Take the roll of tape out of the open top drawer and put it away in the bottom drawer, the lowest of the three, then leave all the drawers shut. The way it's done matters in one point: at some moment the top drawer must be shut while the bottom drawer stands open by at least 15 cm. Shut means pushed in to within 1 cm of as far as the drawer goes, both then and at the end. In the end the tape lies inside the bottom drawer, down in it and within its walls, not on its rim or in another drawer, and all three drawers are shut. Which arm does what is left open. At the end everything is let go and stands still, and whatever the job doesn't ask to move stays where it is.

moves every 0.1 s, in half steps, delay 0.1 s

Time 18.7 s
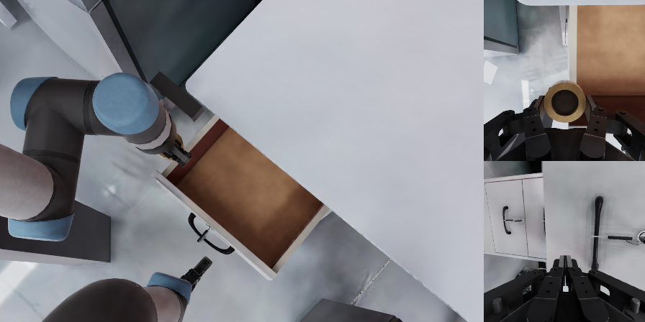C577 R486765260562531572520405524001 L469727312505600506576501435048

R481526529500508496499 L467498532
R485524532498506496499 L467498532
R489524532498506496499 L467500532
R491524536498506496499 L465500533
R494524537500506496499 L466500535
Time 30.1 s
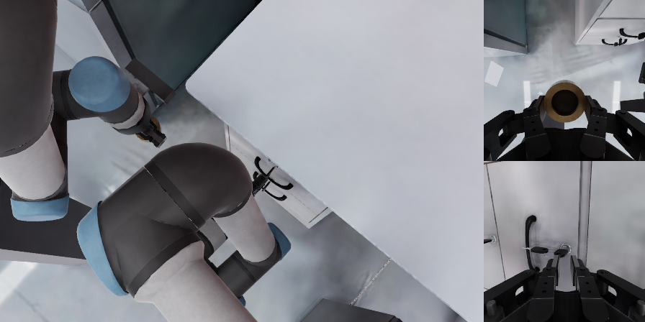C577 R516783305563537568524407528015 L457742323505600506576500435048

R496540478500492504490 L504542498
R498540483500490504505 L504542498
R500542487502490504505 L504542496
R503544492502490504505 L506542495
R504546494502490504505 L506544495
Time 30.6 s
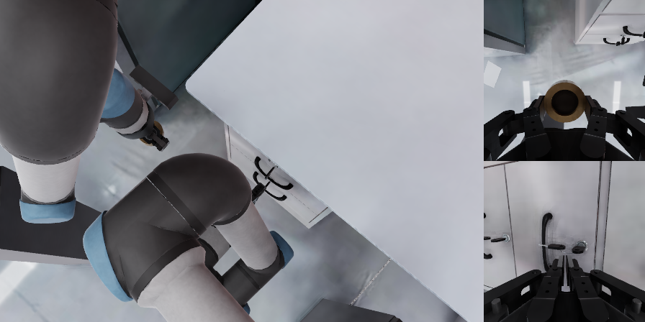C577 R516789302559539571525408530006 L457749323505600506576500435048

R504548494504490503500 L508544494
R504548496504490503500 L508544494
R506548495504490503500 L508546494
R507546496504492503500 L508544494
R507546496502492504505 L508544494
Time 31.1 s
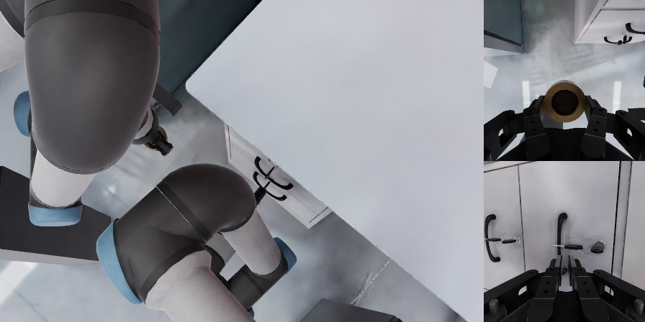C577 R517796301554539574525408530009 L458755322505600506576500435048

R507546496502492504505 L510544493
R507548496502492504505 L512544492
R507548496502490504505 L512542492
R507548496504490503500 L513542489
R507548496504490503500 L513542489
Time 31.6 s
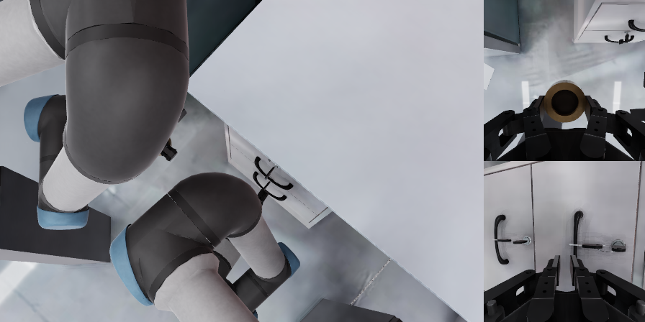C577 R518803301550539577526408530014 L460762321505600506576500435048

R507548496504490503500 L513544489
R507546496504492503500 L513542489
R507546496504492503505 L514542488
R507546496504492503505 L516540488
R507548496501490502505 L516540488
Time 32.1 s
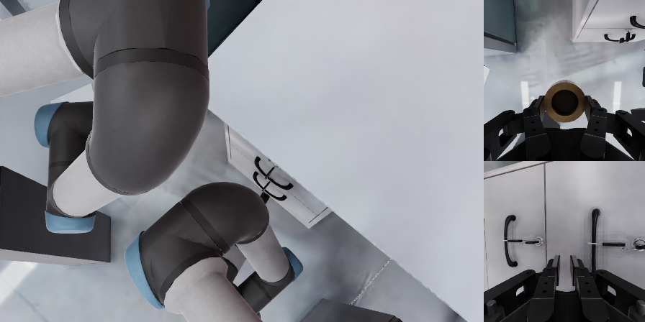C577 R519811300546538580525408529014 L461768320505600506576500435048

R507548496501490502505 L518540487
R507548496502490504500 L518540487
R507548496504490503500 L518540487
R507548496504490503500 L518540487
R507546496504492503500 L518540487
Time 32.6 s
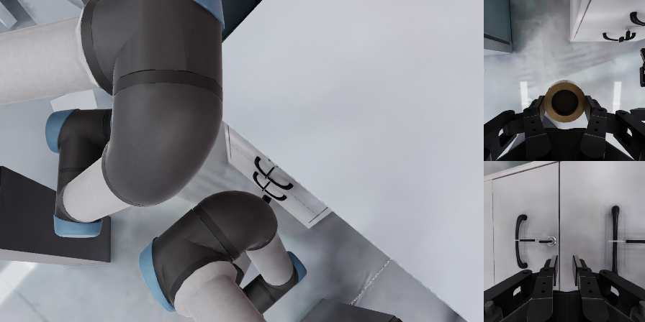C577 R520818299541538583525408530019 L464774318505600506576500435048

R507546496504492503505 L518540487
R507546496504492503505 L520538486
R507546496504490503505 L520538486
R507546496504490503505 L520538486
R507546496504490503500 L519540484
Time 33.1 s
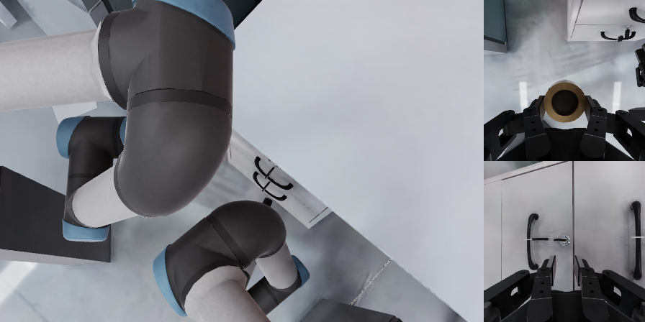C577 R521825299537537585525408529024 L467780316505600506576500435048

R508548498504490503500 L519540484
R508548498504492503500 L519540484
R508546498503492501500 L517538485
R506534499503494501500 L513530489
R505530502503494501500 L513528489
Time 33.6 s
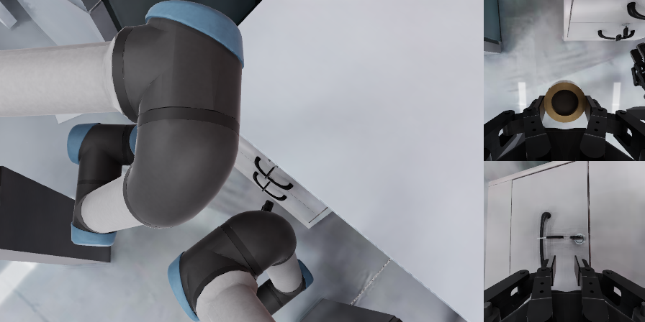C577 R523832298533537587525408529024 L470786314505600506576500435048

R504528504504494500500 L511526490
R504528507504494500500 L511526490
R504528507506494499500 L511526490
R504526509505494497500 L511524490
R504524507505494497500 L509522491
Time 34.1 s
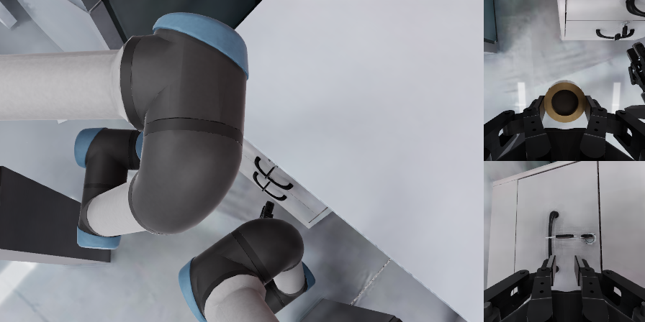C577 R523838298530535589524407528024 L472790312505600506576500435048

R504522507504494498500 L509520491
R504520507504494498500 L507520492
R502518508 L506518495
R501516506 L506516495
R501514506504496500500 L504514496
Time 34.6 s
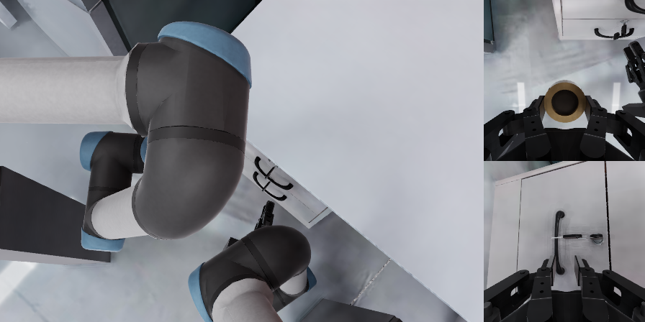C577 R524841299527533590523407527024 L473792311505600506576500435048

R503512505 L504512496
R503512505 L504512496
R503510505 L503512496
R502510504 L503510496
R500508504502498499500 L503510496
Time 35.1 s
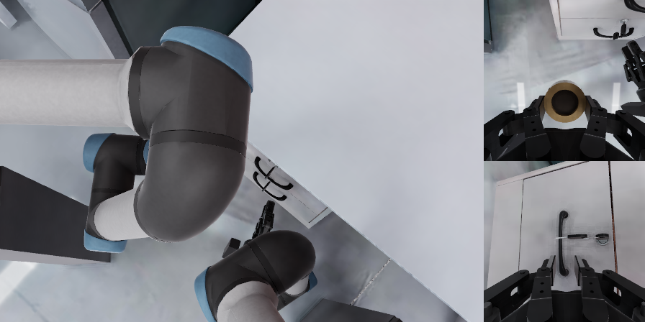C577 R524843300526532591522406526024 L474794310505600506576500435048

R500508504 L503508496
R500508504 L503508496
R500506504502498499500 L501508497
R502506504 L501508497
R502506504 L501508497
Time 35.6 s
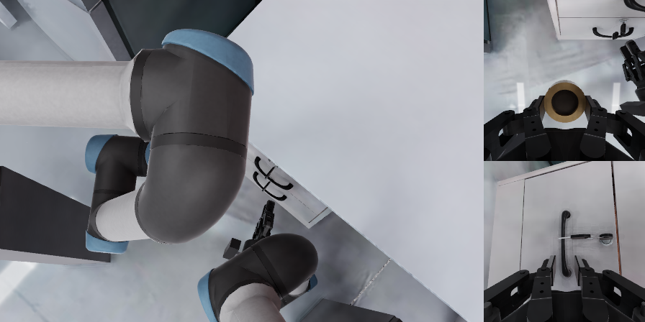C577 R524844300525531592522406526024 L475795310505600506576500435048

R502506504502498499500 L501508497
R500506504 L501508497
R500508504 L501508497
R500506504502498499500 L501508497
R500504504 L501506497
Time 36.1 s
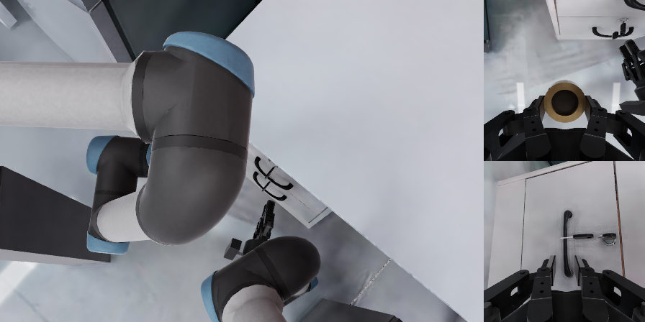C577 R524845300525530592522406525024 L475796310505600506576500435048

R499502503 L501504497
hold
hold
hold
hold
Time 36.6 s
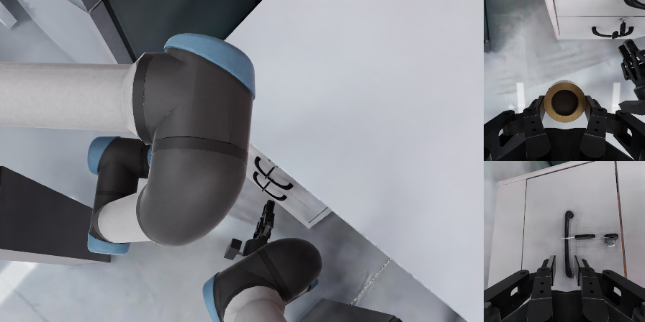C577 R524846301524530592521406525024 L476797309505600506576500435048

hold
R505502511 L502502499
R511502522 L504504498
R516504532 L505506497
R517504534 L507506496
R514506533502500499493 L509510496
R511506532502500499493 L512512492
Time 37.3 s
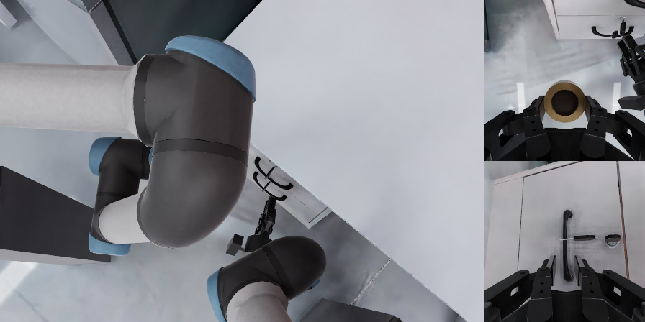C577 R526846304524530592521406525024 L476797309505600506576500435048

R508506525502500499490 L513514491
R507506519500500500490 L515514490
R504504512500500500493 L515514490
R503504505500500500494 L516514492
R502502504499500498493 L518514491
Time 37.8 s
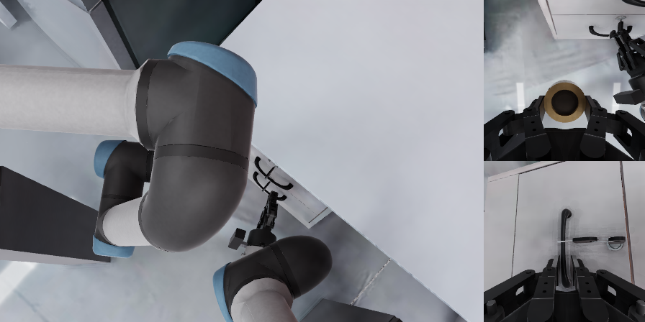C577 R527847308524529593521405524014 L478799308505600506576500435048

R501502502499500498494 L518516491
R500502500500500500494 L517516489
R500500500500500500494 L517516489
R499500498500502500492 L515516490
R496500497500502500492 L515514490
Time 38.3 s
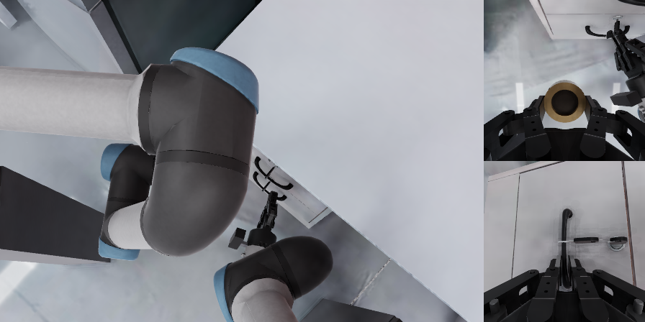C577 R527847308524529593520405525008 L480802306505600506576500435048

R493500490500502500492 L516514492
R488500486 L518514491
R482500478 L518514491
R477500471 L516514492
R478500473 L512512492
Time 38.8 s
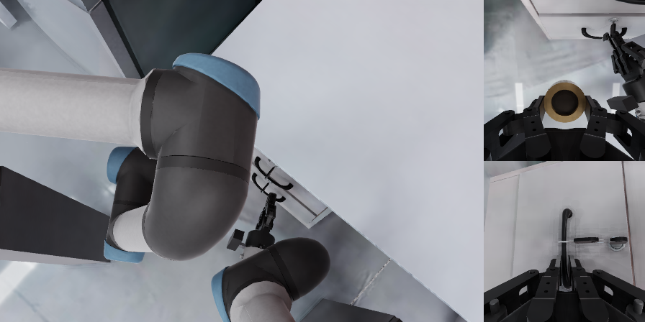C577 R526847306525529592520405524008 L483804305505600506576500435048

R474500470 L512512492
R472500467 L512512492
R477498471 L511510495
R473498469 L513510494
R472498467 L513512494
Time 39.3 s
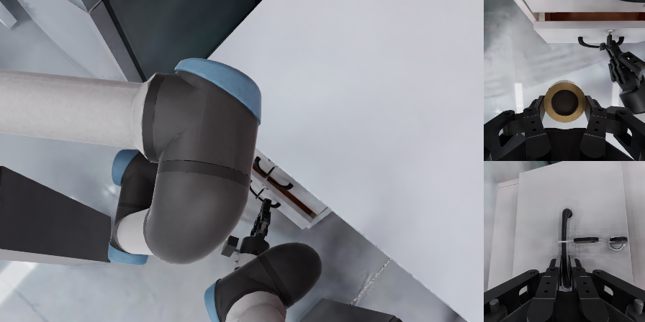C577 R522847302525529592521405524008 L485806304505600506576500435048

R477498471 L511510495
R474498470 L511510495
R473498469 L512510492
R477500471 L510510493
R474498470 L510510493
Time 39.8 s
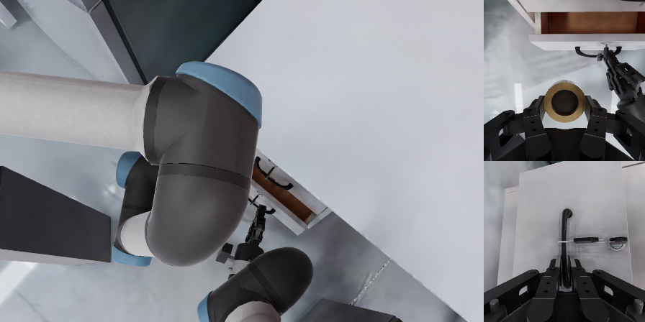C577 R519847298525529592521405524008 L487807303505600506576500435048

R473498469 L513512494
R477498471 L511510495
R473498469 L511510495
R472498467 L513510494
R477498471 L511508495
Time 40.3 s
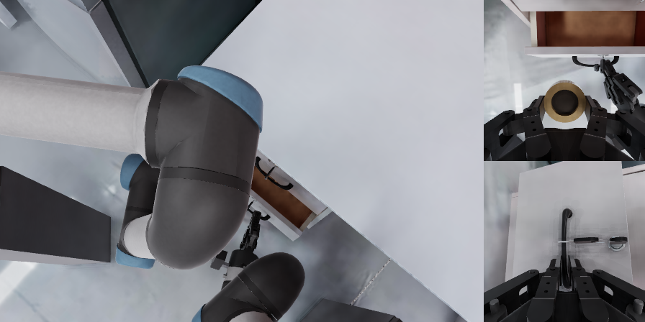C577 R515847294525529592521405524008 L488809302505600506576500435048

R474498470 L512510492
R473498469 L512510492
R477498471 L510510493
R473498469 L511510495
R472498467 L513512494
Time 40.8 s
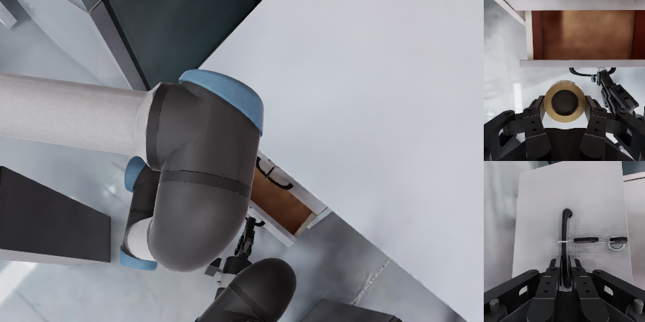C577 R512847289525529592521405524008 L490811301505600506576500435048

R477498471 L511510495
R473498469 L511510495
R472498467 L513510494
R477498471 L511510495
R473498469 L511510495
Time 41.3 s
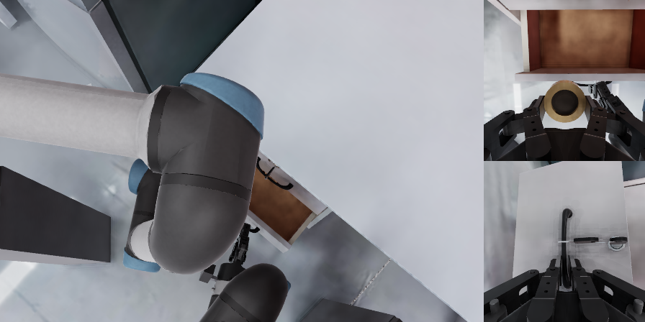C577 R508847285525529592521405524008 L492812300505600506576500435048

R472498467 L512512492
R477498471 L510510493
R473498469 L510510493
R472498467 L513510494
R477498471 L511508495
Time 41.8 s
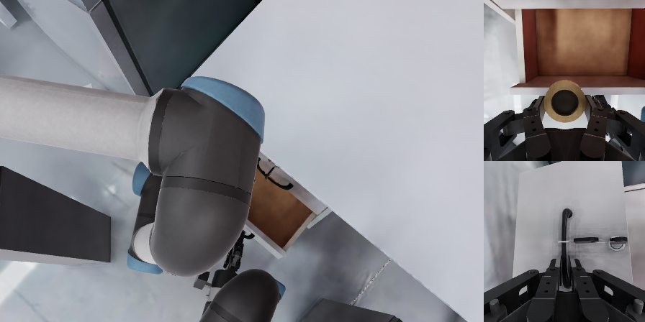C577 R504847281525529592521405524008 L493814299505600506576500435048

R473498469 L511510495
R472498467 L513510494
R477498471 L511510495
R474498470 L510510493
R474498470 L510510493
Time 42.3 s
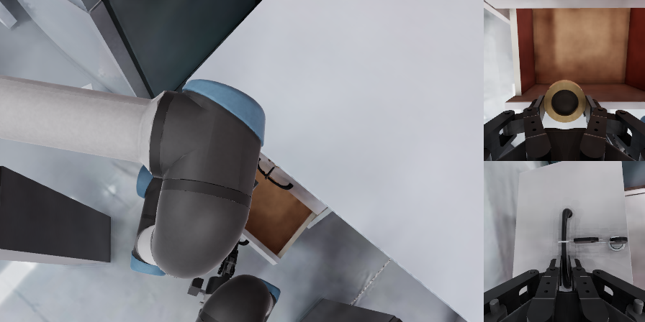C577 R501847277525529592521405524008 L495815298505600506576500435048

R476498469 L510510493
R477498471 L511510495
R477498471 L509510496
R478498473 L509508496
R480498477 L507508496
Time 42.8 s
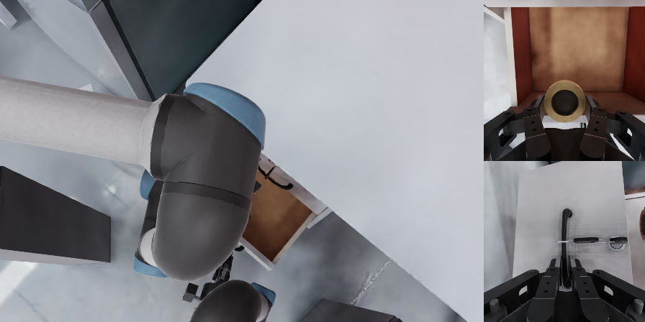C577 R497847273525529592521405524008 L496817297505600506576500435048

R482498478 L507506496
R483498479 L507506496
R484498481 L507506496
R484498481 L505506497
R485498483 L505504497
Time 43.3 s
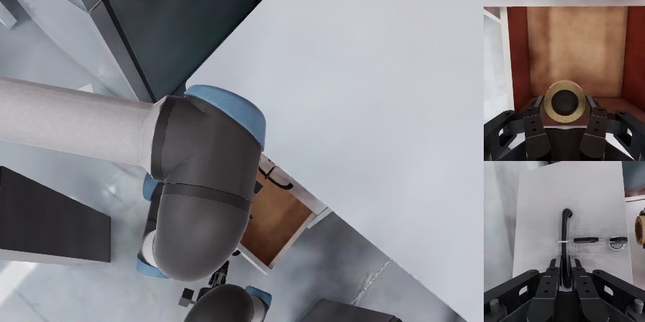C577 R495847270525529592521405524008 L498818296505600506576500435048

R488498484 L505504497
R488498486 L504504498
R489498487 L504504498
R490498489 L504502498
R490498489 L504502498
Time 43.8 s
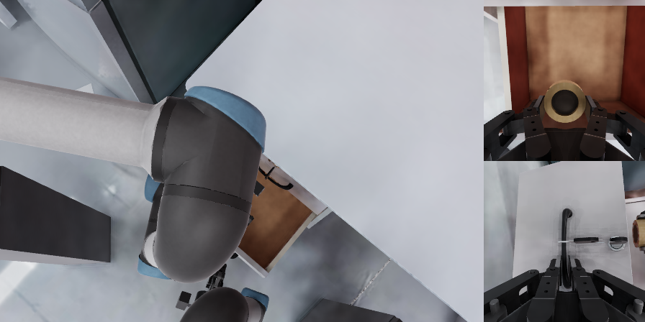C577 R493847268525529592521405524008 L498819296505600506576500435048

R491498491
R493498490 L502502499
R493498490 L502502499
R493498490
R493498490 L502502499
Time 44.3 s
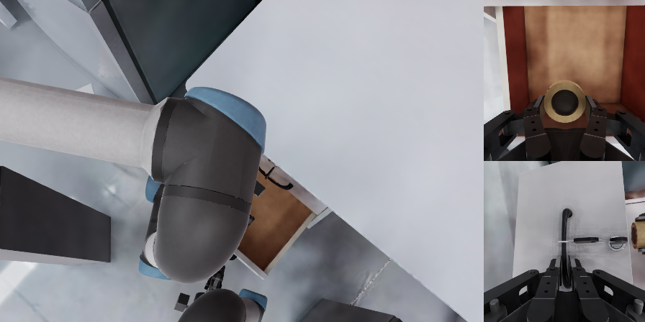C577 R492847267525529592521405524008 L499819296505600506576500435048

R493498490 L502502499
R493498490 L502502499
R493498490 L504502498
R493498490 L504502498
R493498490
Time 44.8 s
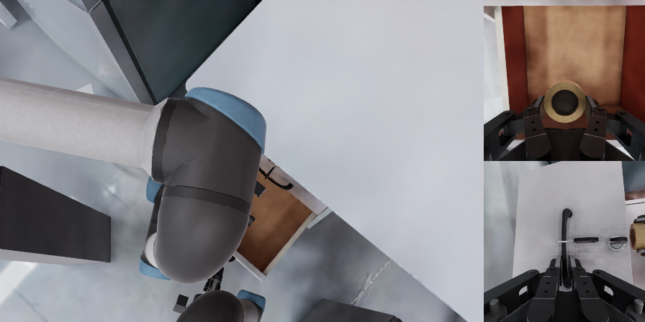C577 R492847266525529592521405524008 L499819296505600506576500435048

R494498492
R495498494
R496498496
R496498496
R496498497
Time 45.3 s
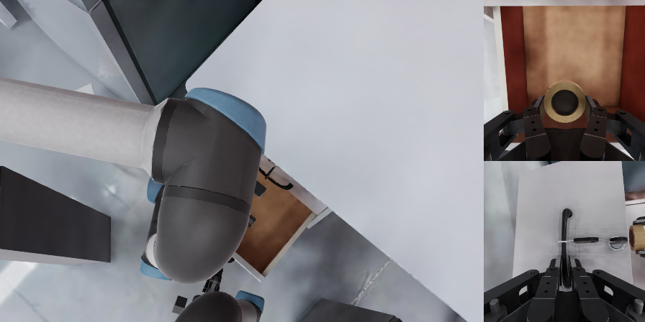C577 R491847265525529592521405524008 L499819295505600506576500435048

R498498496
R498498496
R498498496
R496498497 L499512498
R496498497 L501524497
R498498496 L503536496
R498498496 L503544496
R498498496 L504548496
R498498496 L504548494
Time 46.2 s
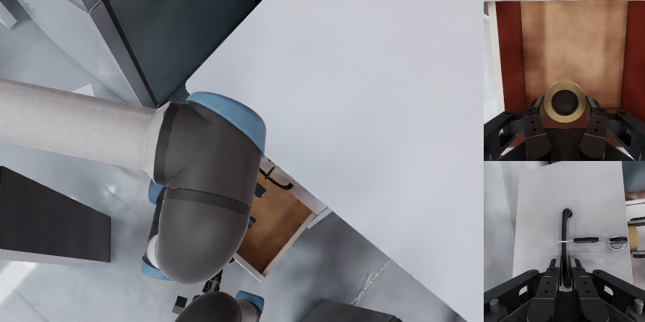C577 R491847265526529592521405524008 L500824295505600506576500435048

R498498496 L504550494
R498498496 L503538496
R498498496 L503538496
R498498496 L503540496
R498498496 L503544496
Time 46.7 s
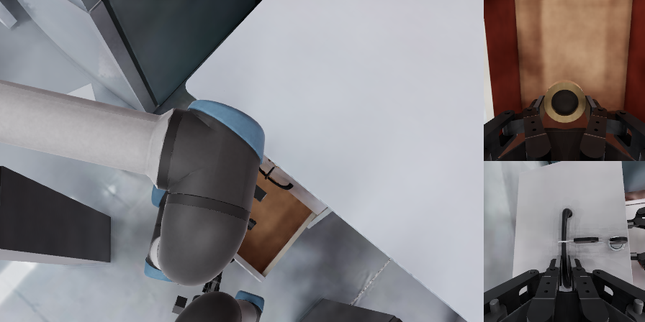C577 R491847265526529592521405524008 L500830294505600506576500435048

R498498496 L503546496
R498498496 L503548496
R498498496 L503548496
R498498496 L502550495
R498498496 L503540496
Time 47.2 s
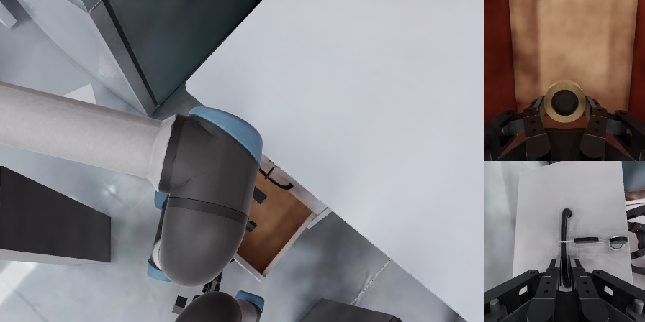C577 R491847265526529592521405524008 L500837294505600506576500435048

R498498496 L503540496
R498498496 L503540496
R498498496 L503542496
R498498496 L503546496
R498498496 L504548496
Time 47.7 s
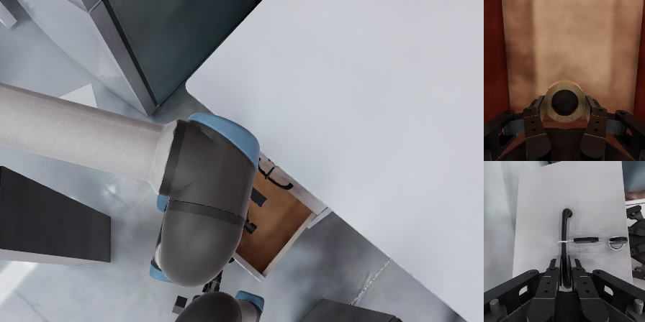C577 R491847265526529592521405524008 L501844293505600506576500435048

R498498496 L504548494
R498498496 L504550494
R498498496 L503538496
R498498496 L503540496
R498498496 L503540496
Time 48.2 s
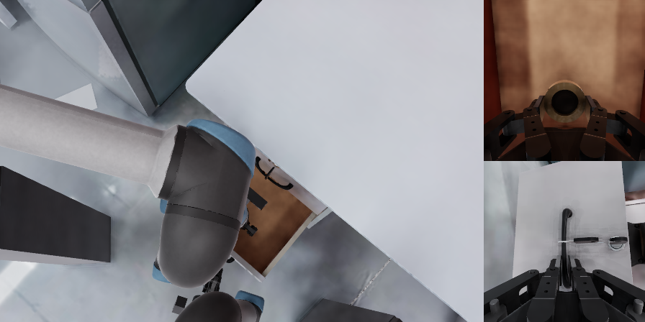C577 R491847265526529592521405524008 L501850292505600506576500435048

R498498496 L503544496
R498498496 L503546496
R498498496 L503548496
R498498496 L503548496
R498498496 L503550496
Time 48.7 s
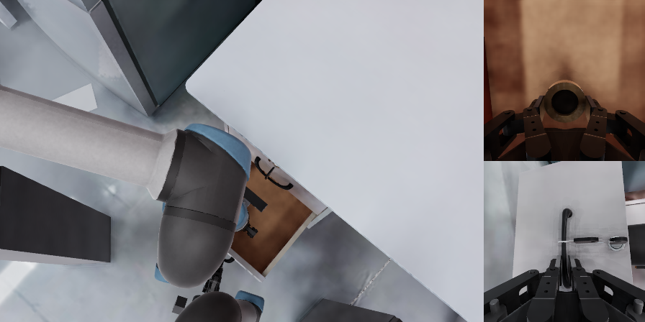C577 R491847265526529592521405524008 L502856292505600506576500435048

R498498496 L503538496
R498498496 L501534497
R498498496 L502528499
R498498496 L502520499500500500520
R498498496 L500512500500500500520
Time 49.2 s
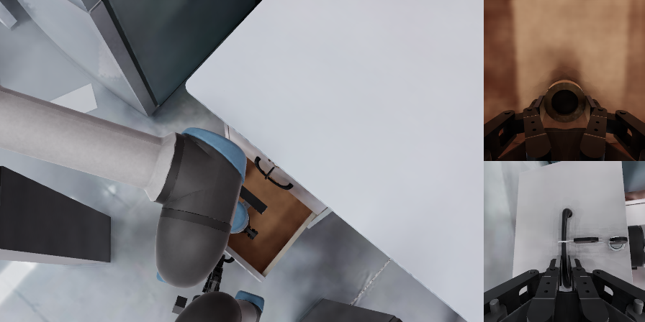C577 R491847265526529592521405524008 L502862291505600506576500435048

R498498496 L500508500500500500520
R498498496 L500504500500500500520
R498498496 L500502500500500500517
R498498496
R496498497
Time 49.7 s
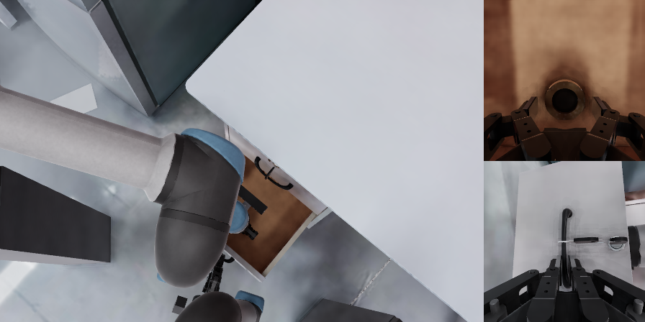C577 R491847265526529592521405524008 L502863291505600506576500435068

R498498496
R498498496
R498498496
R498498496
R496498497
R498498496
R498498496 L499454498
R498498496 L498406496
R498498496 L497362495
R498498496 L497330495
R498498496 L491316500
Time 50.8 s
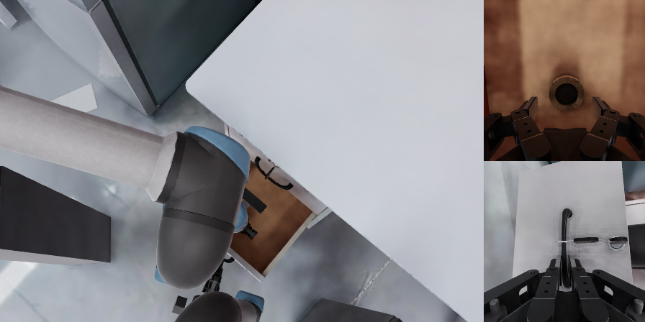C577 R491847265526529592521405524008 L501855291504600506576501435068

R496498497 L492354502
R498498496 L486352507
R498498496 L474350515
R498498496 L464338522
R498498496 L454326529
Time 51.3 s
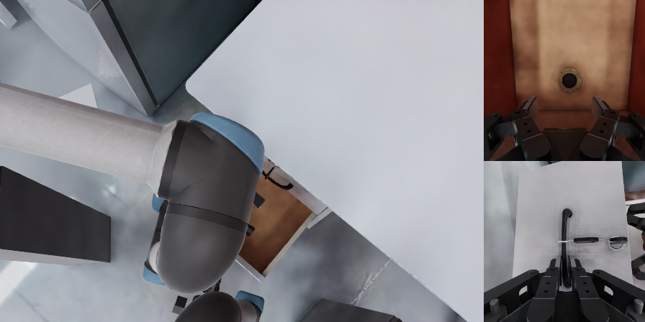C577 R491847265526529592521405524008 L498832292504600506576501435068

R498498496 L464362527
R496498497 L460358528
R498498496 L473398522
R498498496 L483428515
R498498496 L492456511
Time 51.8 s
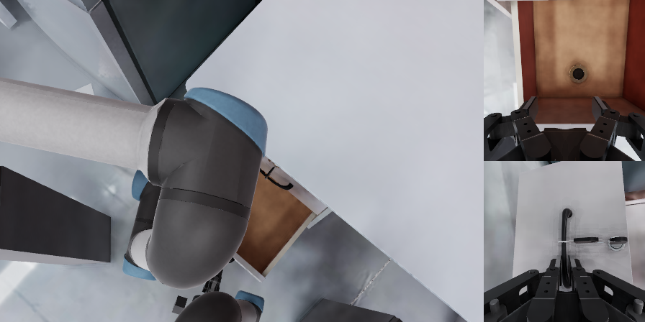C577 R491847265526529592521405524008 L492812295504600506576501435068

R498498496 L498474505
R498498496 L502486504
R498498496 L504490503
R498498496 L505494502
R498498496 L505496502
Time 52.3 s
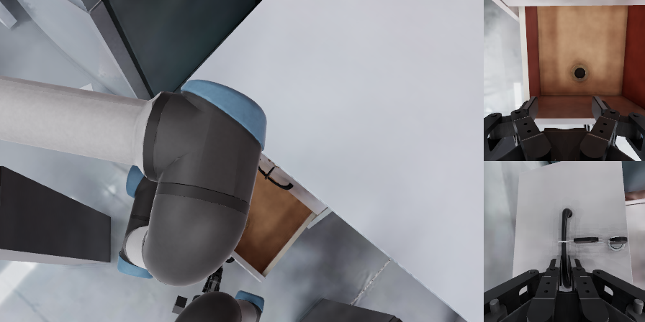C577 R491847265526529592521405524008 L491808296505600506576501435068

R498498496
R498498496
R498498496
R498498496
R496498497
R499498498
R501498502
R505498506
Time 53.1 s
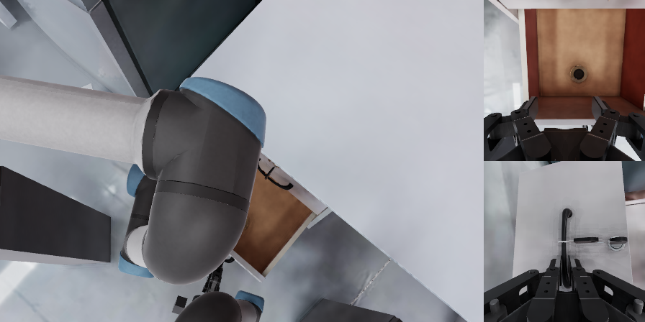C577 R491847265525529592521405524008 L492807296505600506576500435068

R511498513
R517498521
R523498529
R520498523
R522498527
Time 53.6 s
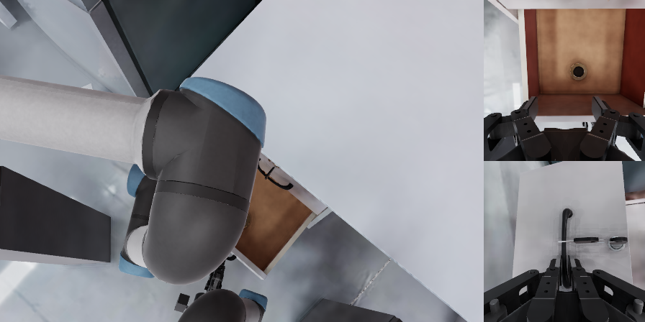C577 R493847267525529592520405525008 L492807296505600506576500435068

R526498530
R521498525
R523498529
R526498530
R520498523
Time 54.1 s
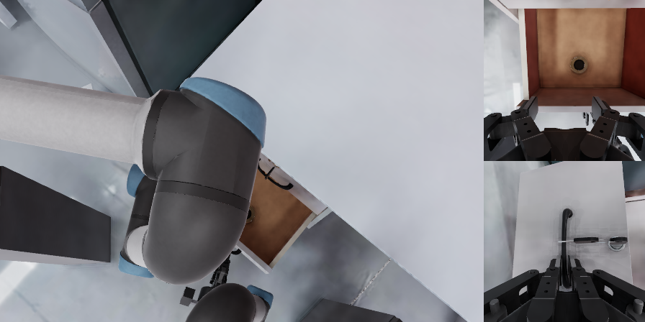C577 R496847271525529592520405525008 L492807296505600506576500435068

R522498527
R525498528
R520498523
R522498527
R526498530
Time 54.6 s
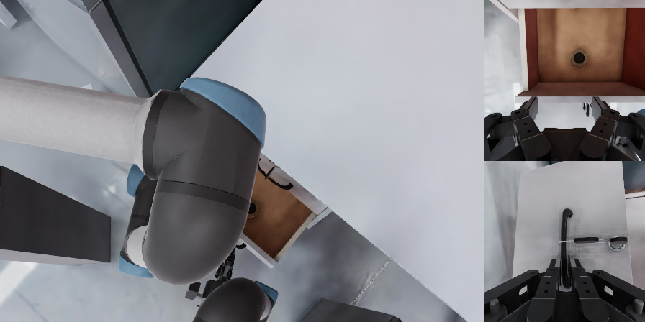C577 R499847275525529592520405525008 L492807296505600506576500435068

R521498525
R523498529
R526498530
R521498525
R522498527
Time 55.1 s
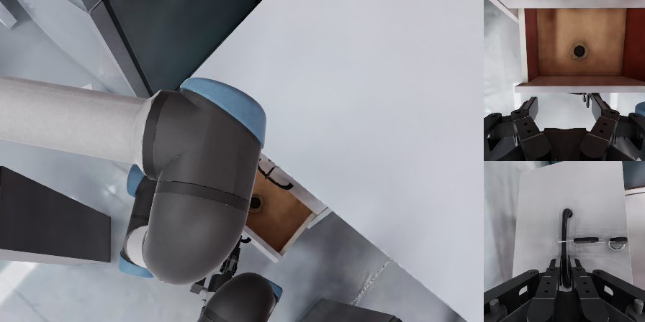C577 R503847279525529592520405525008 L492807296505600506576500435068

R526498530
R520498523
R522498527
R526498530
R521498525
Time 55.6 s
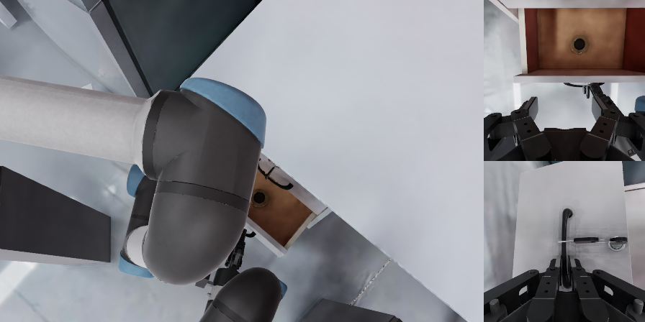C577 R506847283525529592520405525008 L492807296505600506576500435068

R523498529
R526498530
R520498523
R522498527
R526498530
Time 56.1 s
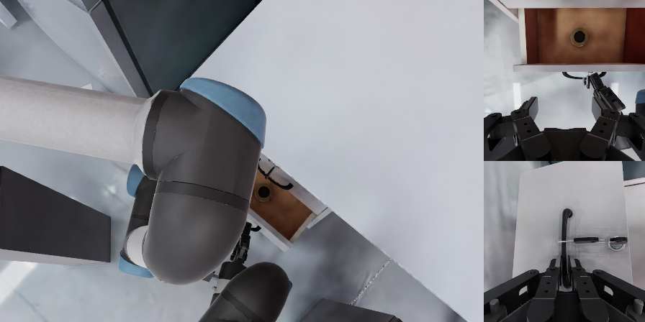C577 R510847287525529592520405525008 L492807296505600506576500435068

R520498523
R522498527
R526498530
R521498525
R523498529
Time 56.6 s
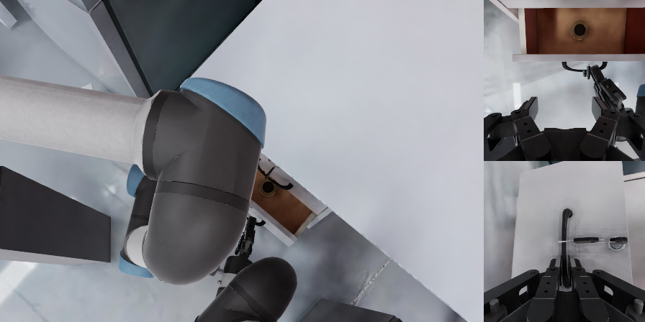C577 R513847291525529592520405525008 L492807296505600506576500435068

R526500530
R520500523
R522500527
R525498528
R520498523
